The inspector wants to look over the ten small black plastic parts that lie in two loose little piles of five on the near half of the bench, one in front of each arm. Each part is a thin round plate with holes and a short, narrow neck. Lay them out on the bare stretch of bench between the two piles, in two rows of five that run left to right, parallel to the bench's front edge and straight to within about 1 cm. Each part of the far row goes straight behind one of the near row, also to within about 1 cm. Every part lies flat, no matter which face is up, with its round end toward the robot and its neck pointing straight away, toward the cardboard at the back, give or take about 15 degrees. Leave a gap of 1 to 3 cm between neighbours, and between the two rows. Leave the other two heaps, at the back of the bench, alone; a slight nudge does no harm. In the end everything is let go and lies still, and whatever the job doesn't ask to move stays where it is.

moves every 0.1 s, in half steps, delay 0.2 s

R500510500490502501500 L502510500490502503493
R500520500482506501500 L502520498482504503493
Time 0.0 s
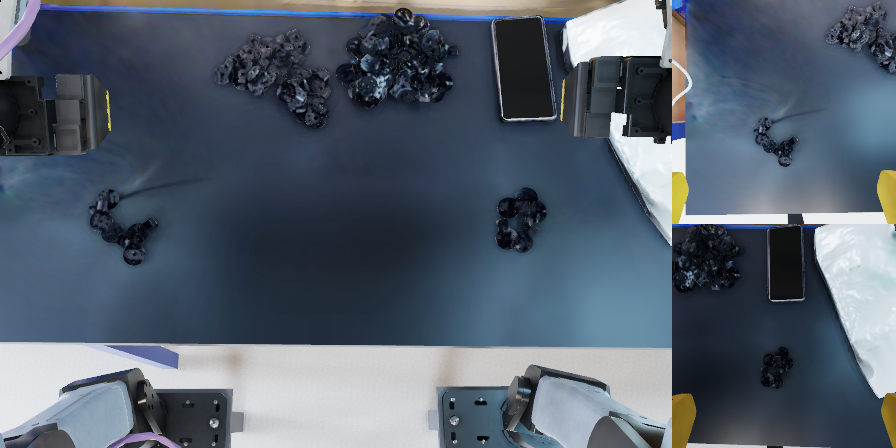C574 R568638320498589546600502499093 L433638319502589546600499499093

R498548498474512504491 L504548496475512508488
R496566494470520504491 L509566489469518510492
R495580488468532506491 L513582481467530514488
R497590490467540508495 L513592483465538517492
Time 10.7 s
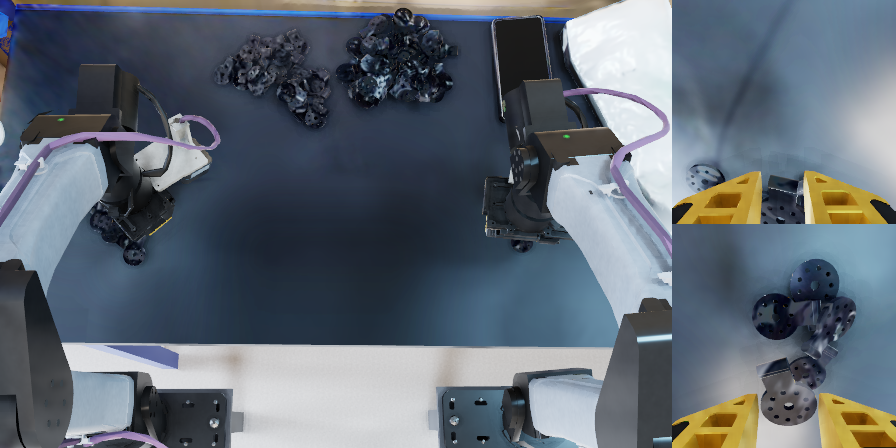C574 R557702309510599506599491486027 L439702316498599510565509425017

R490482495499494508490 L503476484
R490482497501494508490 L503476486
R490482501502494506490 L503476488
R494484504504496504490 L503480492
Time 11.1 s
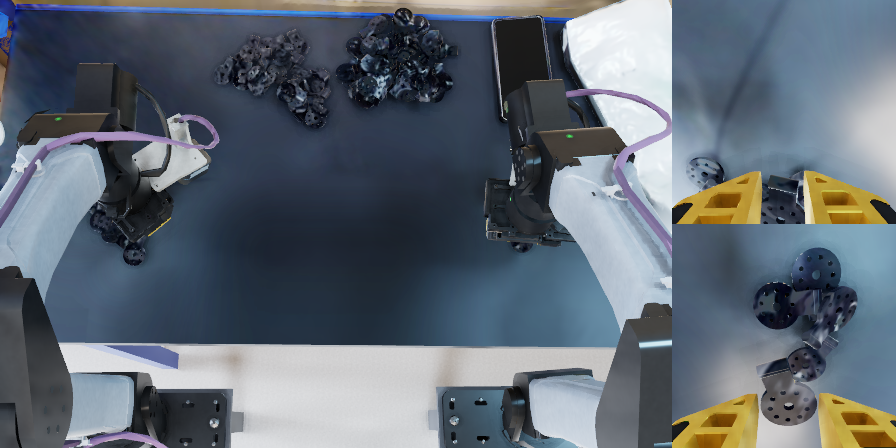C574 R557702307508600503599493488027 L439702315498600507565507424017

R496490504 L502488494
R498496502 L500496494
hold
hold
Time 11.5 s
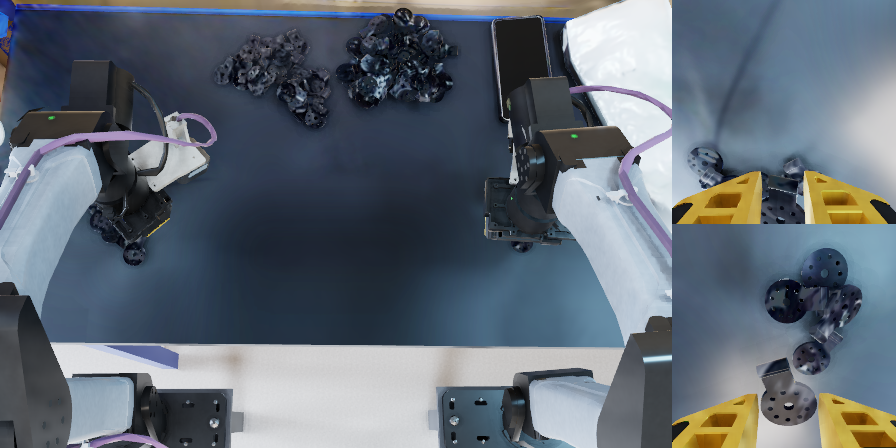C574 R556700307506600504599494489027 L440699314499600507565506424017

hold
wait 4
R496500504503502508490 L513500513502484500490
R492500507505502514490 L528500522500468498490
R492502507505502514490 L551502534500460496490
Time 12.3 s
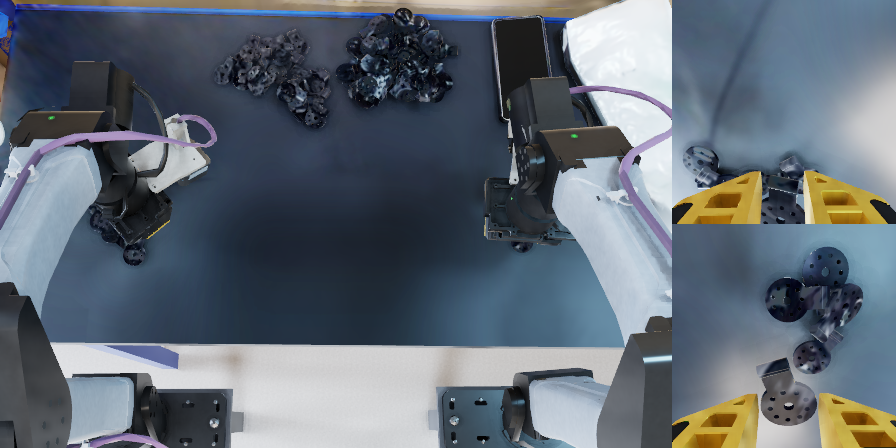C574 R556700307505600504599496489027 L441699314500600507566506425017

R492502507505500510490 L567508539498456496490
R490504507504500506490 L577518536494454494490
R493506509 L581520532492450495490
R493506509 L581518532494448496490
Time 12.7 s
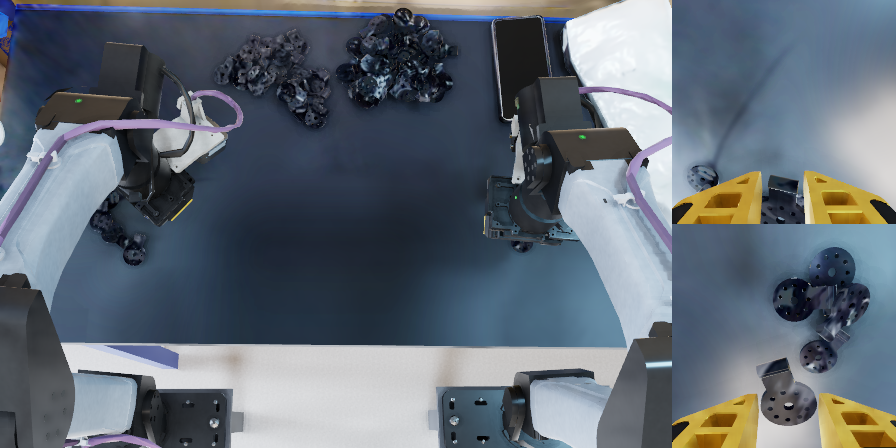C574 R555699307501600505599500488027 L450697320501600509575506434017

R491506509 L582518528494448496490
R491506509 L582520520492448497490
R491506509 L581520514492448497490
R489506511502504502490 L579522510490448499490
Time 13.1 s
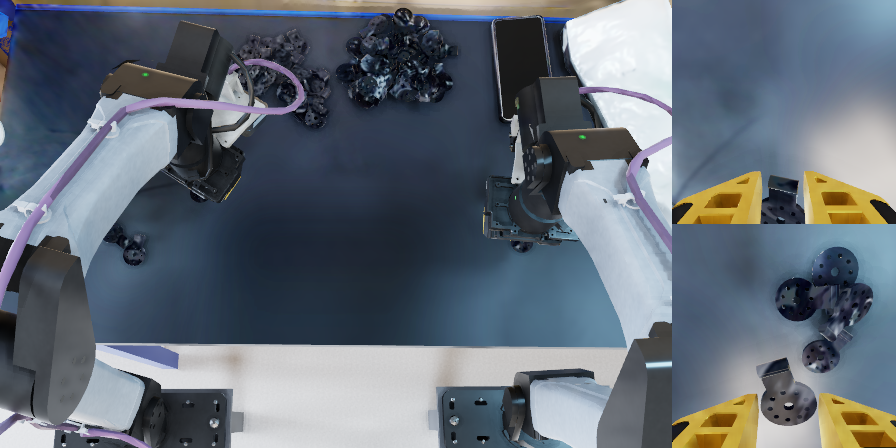C574 R555699307501600505599500488027 L465697325502599510586503449017

R487506511 L583522504490450499490
R487506511502506502490 L582524500488448499490
R487506513502506502490 L578524494488450499490
R485506515502508502490 L577532490488444501490
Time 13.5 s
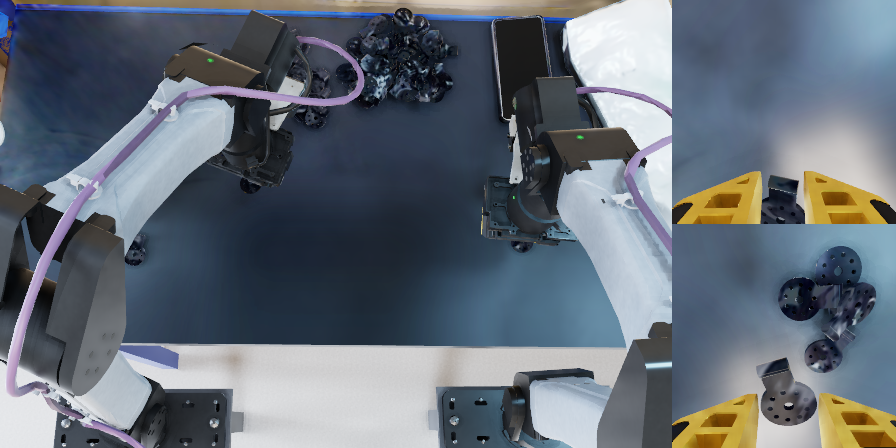C574 R554699307501600505599500488027 L479697327504599510594500465017

R485506515502508502490 L577538486486440503490
R483508515502508502490 L563554485484438505490
R485510513500508502490 L547566486484440507490
R485512513500508502490 L519578491485454509490
